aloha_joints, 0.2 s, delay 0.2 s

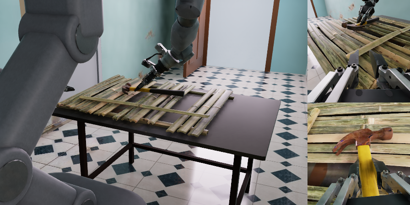R joints -6 73 -61 35 32 17 -56, 497 22 46, -15 69 -70, 98 21 0, 25. L joints 101 -72 -39 -83 -15 -37 46, 245 209 88, 76 -61 -23, -62 -78 2, 22. Camera -796 -673 483, 86 40 -32, 43 -90 1
[1.767, -1.251, -0.678, -1.450, -0.266, -0.647, 0.808, 0.25, -0.112, 1.275, -1.065, 0.618, 0.556, 0.300, -0.985, 0.29]

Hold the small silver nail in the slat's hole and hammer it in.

[1.766, -1.252, -0.681, -1.450, -0.266, -0.647, 0.810, 0.25, -0.115, 1.282, -1.064, 0.597, 0.555, 0.309, -0.979, 0.00]
